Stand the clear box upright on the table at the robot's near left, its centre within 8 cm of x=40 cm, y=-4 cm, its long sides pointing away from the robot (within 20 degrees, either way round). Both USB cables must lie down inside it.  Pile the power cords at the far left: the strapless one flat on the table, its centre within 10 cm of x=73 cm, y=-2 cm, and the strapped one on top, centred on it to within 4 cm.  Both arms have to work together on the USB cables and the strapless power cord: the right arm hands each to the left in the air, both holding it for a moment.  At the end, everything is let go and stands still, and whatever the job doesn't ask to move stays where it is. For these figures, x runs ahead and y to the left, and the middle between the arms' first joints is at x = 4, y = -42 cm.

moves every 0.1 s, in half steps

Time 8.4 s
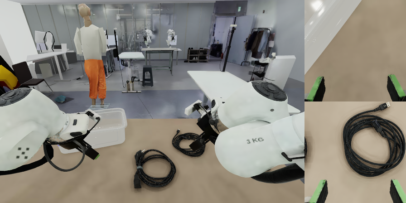C525 R551604366481585550578482560083e596494242 L441613361518589542582510444083e392495245

R504500506496504500500 L500482502500502500500
R509500511492510501500 L498466504498504502500
R514498521488514499500 L496442506498506502500
R514498523484518499500 L498432506496508502500
R512498521486516499500 L498440506496508502500
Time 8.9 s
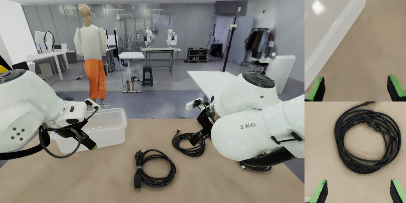C525 R554604369486589543585488552083e594494245 L441601363518590540579511440083e389495240

R514498521486516499500 L497442510494512504500
R516502523484518499500 L495438516494518506500
R516502523484516497500 L495440516494518504500
R516504529482520499500 L495458520492524507482
R520508529478526500500 L494478525493530509482
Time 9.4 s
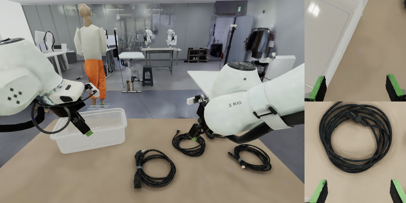C525 R558605374493595531593495537083e592494253 L439588367519593533565513425076e386495239

R525510536476526498473 L494494530491532511485
R523510538476526498473 L494504530491532511494
R523516534478526500476 L496512526491530511500
R520516531480522499485 L494508527493526509500
R512510521486516499494 L497504516494518504500
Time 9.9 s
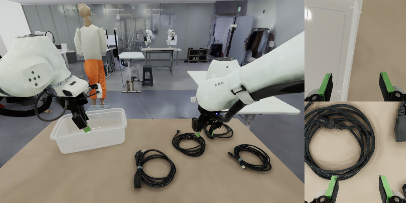C525 R564609383499599512599499516056e591498268 L437589374517596521542512410065e390495251

R507506516490512499500 L497504512494516504500
R509506511490512499500 L497504510494514504500
R511510513490510501500 L499502514496512504500
R509508515492508501500 L501502512498510502500
R507504512494508500500 L500504506498508502500
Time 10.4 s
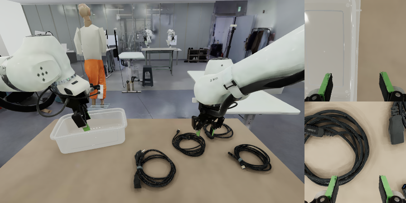C525 R566611386500600504600500507056e590500275 L436590377515598516531511406065e392495256

R507504510494508498500 L498502506496510502500
R507506510494508500500 L499502508496510502500
R507506510494506500500 L499500508498506502500
R502500506 L502500504
hold
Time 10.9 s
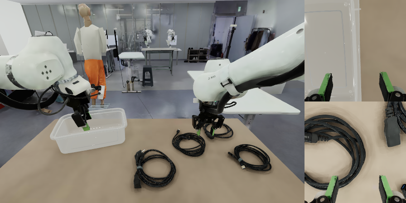C525 R568613387500600500600500502056e590502279 L436591378514598513526510404065e393496258

hold
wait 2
R500514500 L500514500
R500528500 L500528498
R500548502 L500548500
R500556504 L502556500
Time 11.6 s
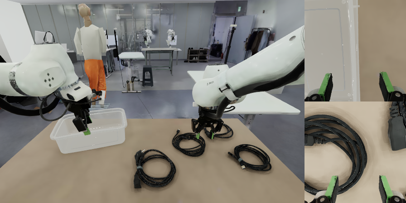C525 R567619387500600499600500502056e590503281 L436598377513598513526510404065e394496260

R500550504 L504550500
R500540506 L504540500
R502528504 L502526500
R502522504 L502522502
R502512502502500500460 L502514502500502498460
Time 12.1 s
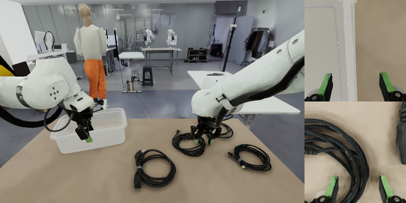C525 R568628387500600499600501502055e589506285 L436606377514598513525510404064e396497263

R500506502502500500460 L502506502500502498460
R500502502500500498460 L500500500500500498460
R500500502500500498460 L500500500500500500460
R500500502500498500464 L502500500500500500460
R502502502500498500472 L502500500500500500465
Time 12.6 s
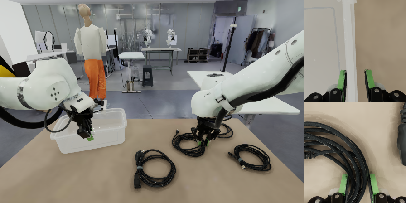C525 R567628387500600499600500502027e589506285 L436607377514598513525510404021e396497263

R502502502500500500472 L500500500500500500475
R500502502500500500472 L500502498500500500483
R500484502 L500502498500500500486
R500466502 L500502498500500500486
R500438498 L500490498500500500486
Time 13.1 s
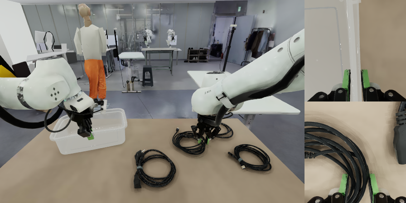C525 R568624388500600500600500502027e589505284 L436606377514598514525510404015e396497263

R500424494 L500478498
R498432494 L500470500
R481436487500504500490 L498460498500494500490
R465432480500506500490 L498454494500490500490
R448442470500508500490 L497458486500484502490
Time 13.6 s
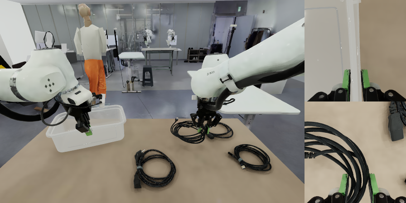C525 R564608386500600500600500500027e590501277 L436600376514598513529509405015e394496259

R448464468498510500490 L495470480502478502490
R446488470498512500490 L494490474502474502490
R444486468500512500490 L492498471502472500490
R441480464500512500490 L492500471502470500490
R443482464500512500490 L492498472502468502490
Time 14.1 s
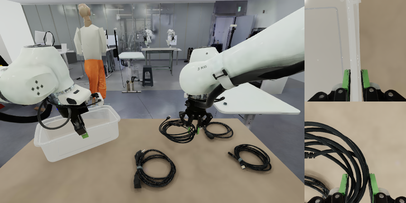C525 R548601378500600500599500488027e587499271 L435597368510598516555508417015e390495251

R443484466500512500490 L494498470502470502490
R444484468500510500490 L494498470502470502490
R443482464500510500490 L492498471502470502490
R443484466498512500490 L492498472502470502490
R443484466498512500490 L494498472502468502490
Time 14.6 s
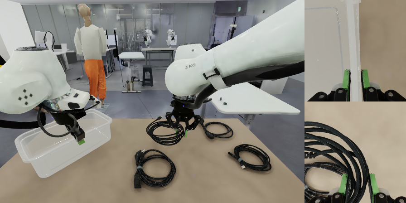C525 R533598370500600500597500477027e585498268 L433598359505598518576508436015e388495243

R444482468500512500490 L492498471502468502490
R444482468500512500490 L492498469502470502490
R445482466500512500490 L492498469502470502490
R444482468500510500490 L492498471502470502490
R443482466500510500490 L492498472502470502490
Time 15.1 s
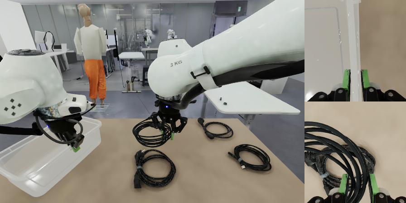C525 R518595362500600500594500467027e583498266 L432599350499598519592509461015e387496235

R443482466498512500490 L492498471502470502490
R450484470500512500490 L492498472502472502490
R469490482500506500490 L497496484502484502490
R475494484500504498490 L495496492502488502490
R475492486500506498490 L495496492502488500490
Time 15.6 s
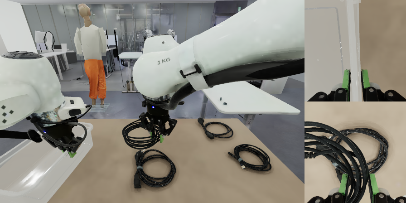C525 R508592356500600500591500460027e581498265 L431599345495598518597509479015e387496230

R469490482500506498490 L495496490500490502490
R477490486 L497494490500490500490
R487494493500502500490 L498496496502492500490
R487494493 L500496498
R487494491500502500490 L500496498502496502490
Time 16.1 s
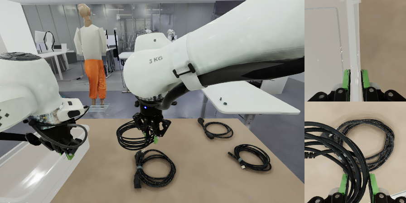C525 R503591354500600500590500457027e580499266 L430600342494598518599509486015e387497227

R485494491500504500490 L500496500
R487494493 L498494500500496502490
R487494493498502500490 L496494500500494500490
R489494493 L498494500
R494496494 L500494500
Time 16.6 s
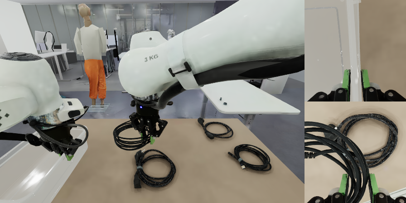C525 R500590352500600500589500455027e579499266 L430600342493598517599509489015e387497227

R498498496 L500494502
L500496502
L500496502
L500496502
L500496502
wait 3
L504510500500500504490
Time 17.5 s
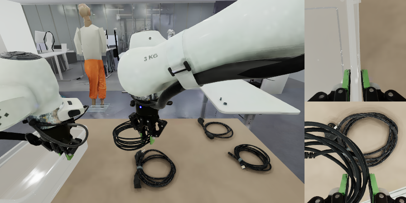C525 R500590352500600499589500455027e579499266 L430599342492598518599510489015e388497227

L506524500503500508490
L506532500503500508490
L504530504502500506490
L498520504
L500516504
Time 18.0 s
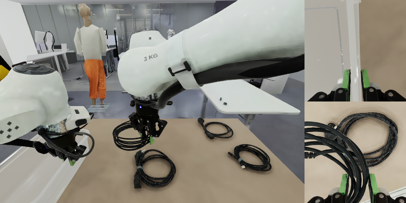C525 R500590352500600499589500455027e579499266 L431605341488598518598514489015e390496230

L500510502500500500536
L498506502500500500536
L500502502502500502535
L500504500500500502526
L500504500500500500518
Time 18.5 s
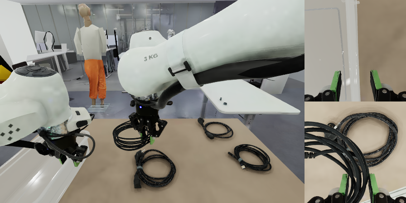C525 R500590352500600499589500455027e579499266 L431606341487597519598515490045e390496230

L498504500500500500509
L502486498
L506470494
L509434485
L513414479
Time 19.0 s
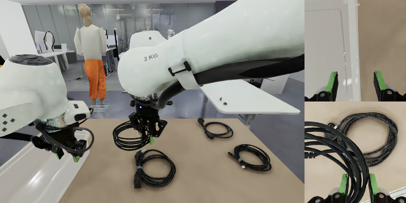C525 R500590352500600499589500455027e579499266 L432597340487597519598515490051e389497227

L523412490496506496506
L532424504494510494506
L540454525491514491500
L545474535491518489500
L547490543489520487500
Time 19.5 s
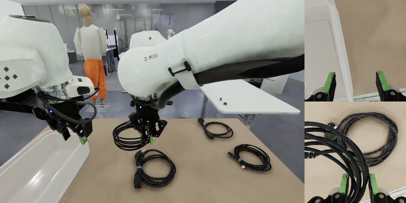C525 R500590352500600499589500455027e579499266 L441583345497599515597507477056e388496230

L547490545491520487500
L549486545491520487500
L547486541491520489500
L547488543489520489500
L547488543489520487500
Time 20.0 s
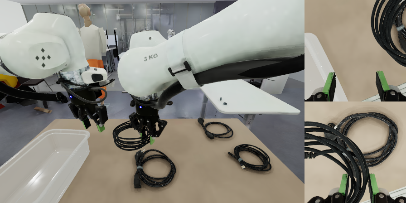C525 R500590352500600499589500455027e579499266 L454580357510599507591494459056e393495246

L547488543489520487500
L543486537491518489500
L530490524493512492500
L523492518496510494500
L521494517496510494500
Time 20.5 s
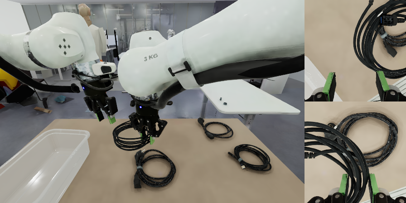C525 R500590352500600499589500455027e579499266 L462578364518598499584484448056e398496258

L523494518496510494500
L517496517496508496500
L513494511496506496500
L513494509496504496500
L513498509498504496500
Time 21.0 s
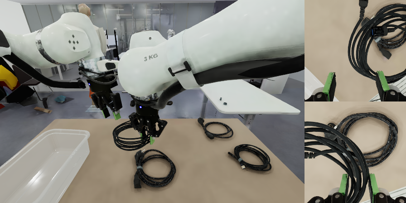C525 R500590352500600499589500455027e579499266 L466577368522597495580479443056e401497264

L511498509498504498500
L511496507498504498500
L509496507498504498500
L504498504
L502500500
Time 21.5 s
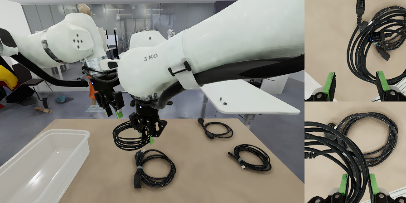C525 R500590352500600499589500455027e579499266 L468577370523597494578478441056e402498267

hold
hold
L503510492498498502500
L505520488498494506500
L509538489500494506500
L510544493502496504500
